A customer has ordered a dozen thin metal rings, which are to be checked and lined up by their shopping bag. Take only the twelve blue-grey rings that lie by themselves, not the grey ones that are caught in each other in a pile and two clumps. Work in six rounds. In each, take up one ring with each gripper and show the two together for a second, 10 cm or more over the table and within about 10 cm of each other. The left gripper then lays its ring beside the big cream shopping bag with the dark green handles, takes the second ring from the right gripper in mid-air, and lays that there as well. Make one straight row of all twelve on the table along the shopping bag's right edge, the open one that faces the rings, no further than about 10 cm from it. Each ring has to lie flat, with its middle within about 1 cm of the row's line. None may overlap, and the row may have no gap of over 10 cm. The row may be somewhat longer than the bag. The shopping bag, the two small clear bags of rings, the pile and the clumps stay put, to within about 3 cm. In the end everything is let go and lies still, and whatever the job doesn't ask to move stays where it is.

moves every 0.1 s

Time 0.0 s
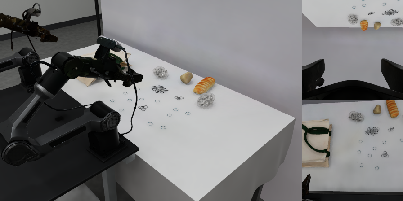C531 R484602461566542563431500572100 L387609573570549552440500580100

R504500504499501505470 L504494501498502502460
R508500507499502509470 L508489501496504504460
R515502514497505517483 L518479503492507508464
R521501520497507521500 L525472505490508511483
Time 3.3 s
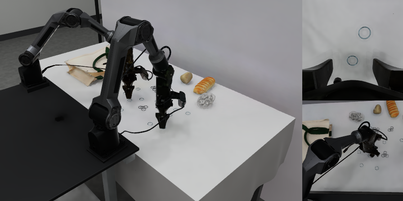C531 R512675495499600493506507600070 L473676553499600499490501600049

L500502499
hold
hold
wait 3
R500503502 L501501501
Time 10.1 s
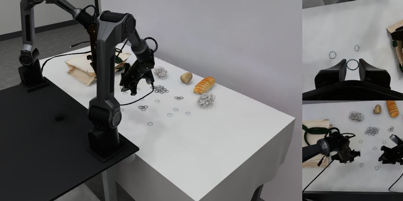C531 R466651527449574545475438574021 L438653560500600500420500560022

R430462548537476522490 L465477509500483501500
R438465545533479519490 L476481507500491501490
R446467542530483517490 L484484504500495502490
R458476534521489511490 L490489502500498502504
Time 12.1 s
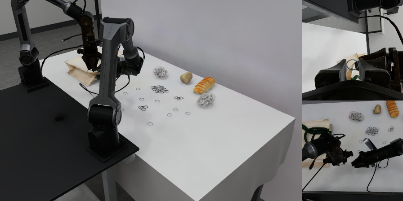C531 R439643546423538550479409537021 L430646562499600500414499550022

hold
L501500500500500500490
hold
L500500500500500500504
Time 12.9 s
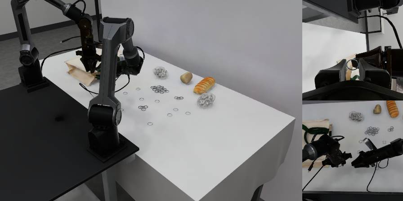C531 R439642546423538550479409537021 L426651563497600501414497550022

L481557507504503503500
L487559506504503502490
L492556504503502501490
L498548501502502500504
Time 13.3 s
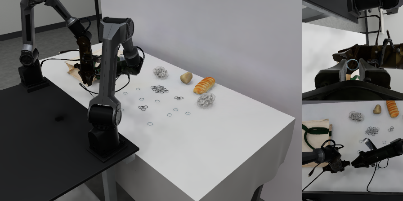C531 R439642546423538550479409537021 L421669565492600505415491552021

L501542500
L501532499501501499490
L500525498
L499514498500500499504
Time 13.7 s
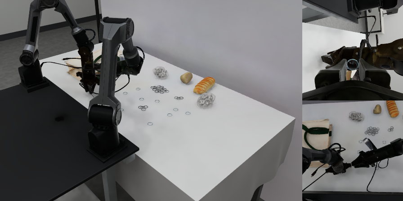C531 R439642546423538550479409537021 L422679566493600507415491552021

L498508497
L498504497499501500490
L497503497
L497503497500501501504
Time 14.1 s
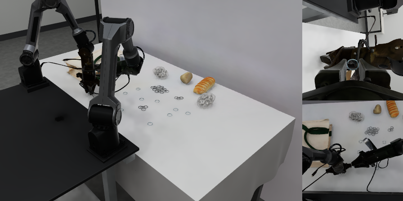C531 R439642546423538550479409537021 L422680566493600507415491552021

L497503497
L497502498
L498501499499500500490
hold
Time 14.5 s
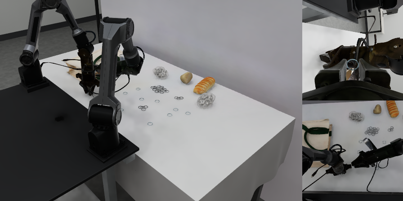C531 R439642546423538550479409537021 L422680565493600507416490553021

L500500500500500500504
hold
L500500500500500500514
L500500500500500500511
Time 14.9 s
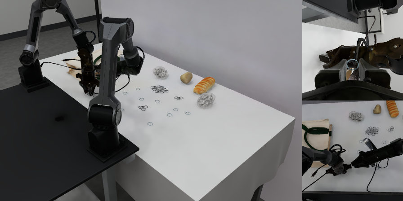C531 R439642546423538550479409537021 L422680565493600507416490553029

L500498500500500500505
L500495500
L500486499497497499500
L501476499494493499500
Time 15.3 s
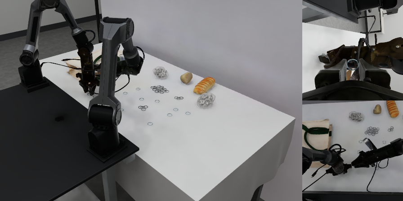C531 R439642546423538550479409537021 L422678565494600505415492552032

L501469498485484499514
L501467496478476498514
L505466493471471496507
L507467490468469496500
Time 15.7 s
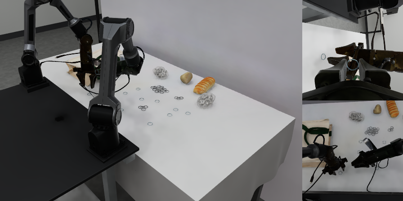C531 R439642546423538550479409537021 L421669564498598480404503526046

L509467489467468495500
L510467489467467495500
L511467489467466494500
L511467489467466494500
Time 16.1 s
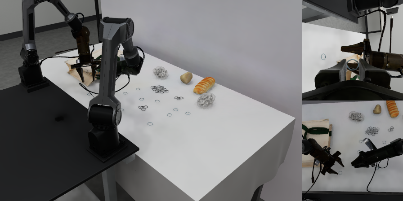C531 R439642546423538550479409537021 L424660562517584449402510483046

L510468487466467494500
L510467487466467495500
L511467487467468494500
L511467487468468495500
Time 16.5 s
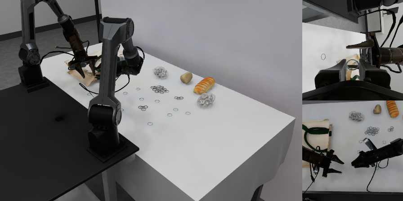C531 R439642546423538550479409537021 L427652558544562435417500444046

L512468488471471495500
L513468489473473495500
L515469489479479494500
L516469488483483495500
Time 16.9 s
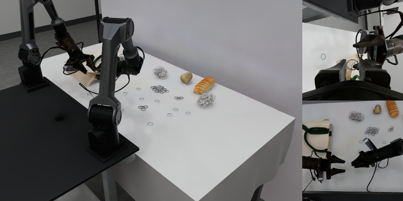C531 R439642546423538550479409537021 L430644554564543437436485425046

L515476490490490495500
L512483491494495497500
L508488494497498497500
L504491496497499498500
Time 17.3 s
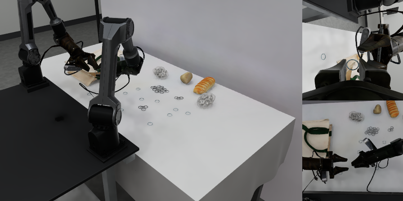C531 R439642546423538550479409537021 L434640552569539439441482421046

L502493497
L502493497
L502493497
L502493497
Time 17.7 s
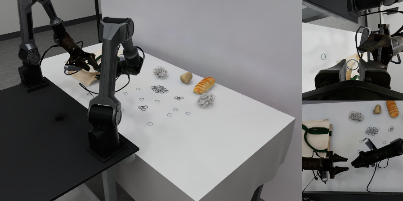C531 R439642546423538550479409537021 L434640552570538439441482421046

L501494498
L501496498
L500498499
hold
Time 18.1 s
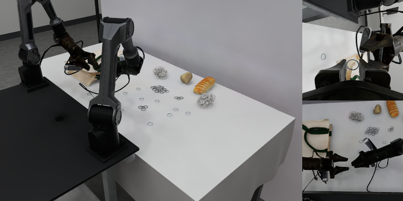C531 R439642546423538550479409537021 L434639551570536439441481422046

hold
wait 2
L507504494501500500495
L514508487501500500495
L516511486
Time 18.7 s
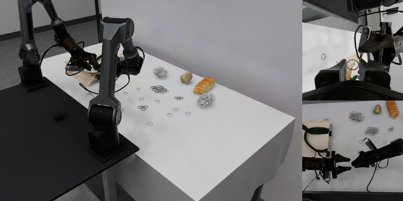C531 R439642546423538550479409537021 L437638548570535438440481422042

L515513490
L509511496
L504509499
L502507501
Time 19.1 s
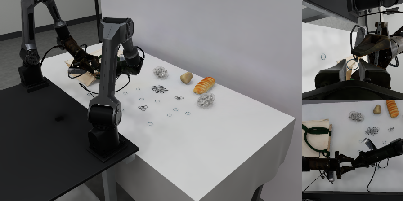C531 R439642546423538550479409537021 L440640546571535438441481422042

L501507502
L500507502
L500507502
L500505502
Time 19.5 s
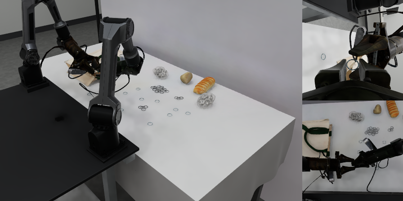C531 R439642546423538550479409537021 L439641546570536439441481421042

L501503501
L501501501
hold
hold
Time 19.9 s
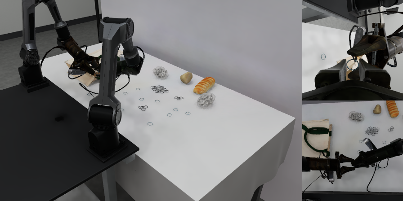C531 R439642546423538550479409537021 L439642546570537439441481421042

L501499501500500499474
L500499500500500499474
L500499500500500500488
L500499501500500500494
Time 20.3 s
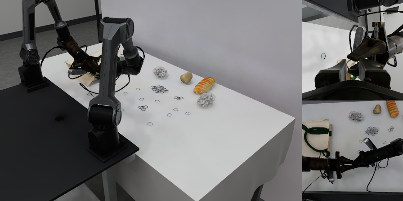C531 R439643546423539551479409537021 L439642546570537439441481422022

L500500501500500500494
L500500501500500500494
L500499501500500500504
L500499500
L500500500
hold
R500500499500499500515
R500500499500499500515
R500500499500500500510
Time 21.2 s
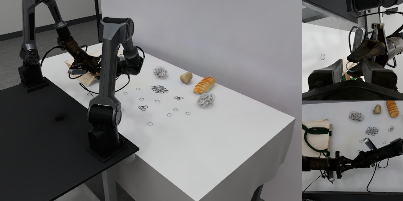C531 R439642546422538550479409537035 L440642546570537439441482422022

hold
hold
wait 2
R524497488 L490500511504504500490
R547492475 L480500523508508501490
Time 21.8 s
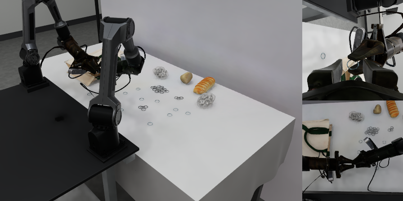C531 R442641545423538551479409536036 L438642548569538438440483422022

R570494468496500492500 L481507526517518502504
R581500468493498485500 L485515522524527503500
R584510472490495476500 L490521518529532504490
R585517476489492471500 L492524517532534504490
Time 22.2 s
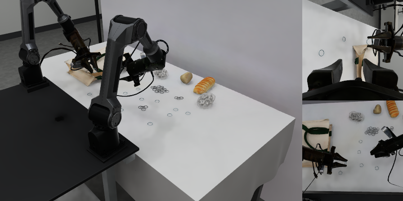C531 R469641536430555546461417540036 L434646557549557434419501441022

R584522478486489467500 L492526515533534505504
R584527479484488465500 L492526515533534505500
R584532479481488464500 L493526516533534505490
R585535479481488463500 L494526517534535504490
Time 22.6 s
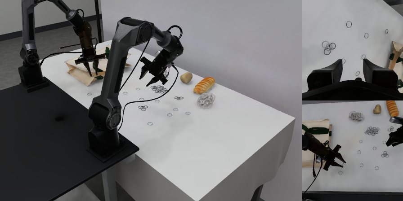C531 R496648530453585526427447542036 L431654561520581445402511481022

R585536480482489463500 L496527518534535504504
R587536482483490463500 L497527519534534503500
R584536485486491466500 L498527519533533503490
R582535486488492468500 L499527519533533502490
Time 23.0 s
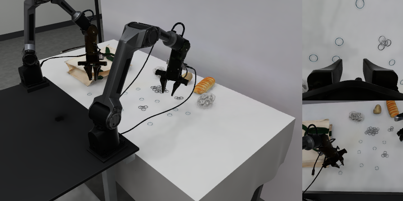C531 R522658524487599504408487536036 L428663567499597475403505525022

R571533489492495476500 L501526517530530502504
R562531491495497484500 L502526514527527501500
R547529494498499491500 L501531509518518500490
R535528496500500495500 L501535505511511500490
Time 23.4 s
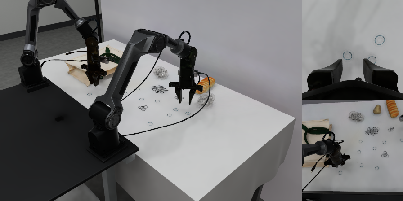C531 R539668521503600497405504532036 L428672572493600503414492551022

R518527499 L501532501505505499504
R507526501 L502526498
R503519502 L502516498500501499490
R502513501 L502508498
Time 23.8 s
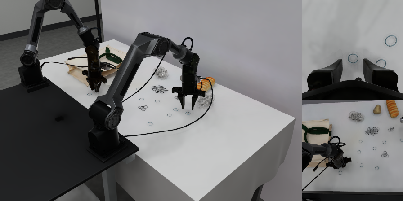C531 R542674521505600498406505532036 L428680572493600506415491553022

R502509500 L501503498500501499504
R502507500 L501502498
R502507500 L501502498500500499490
R502507499 L501501498
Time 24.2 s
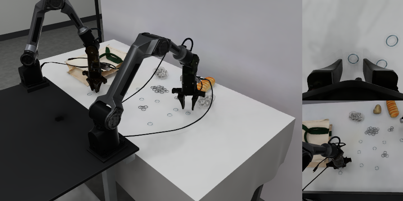C531 R542675521505600498405506532036 L428680572493600506415491553022

R501505499 L500501498500501500504
R500503499
L499501499500500500490
hold
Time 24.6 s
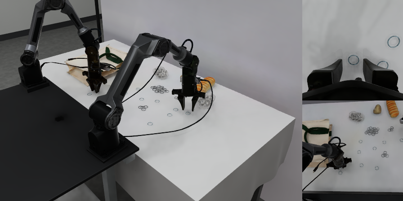C531 R542676521506600498405506532036 L428680572493600506416491553022

L500500500500500500504
hold
L500500500500500500490
L500500500500500500514
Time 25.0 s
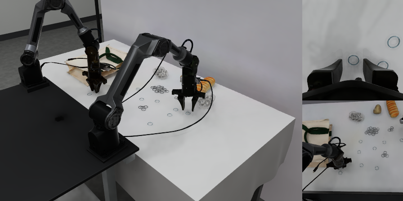C531 R542676521506600498405506532036 L428680572493600506416491553024

L500500500500500500511
L500498500500500500505
L500495500
L513480496500502500505
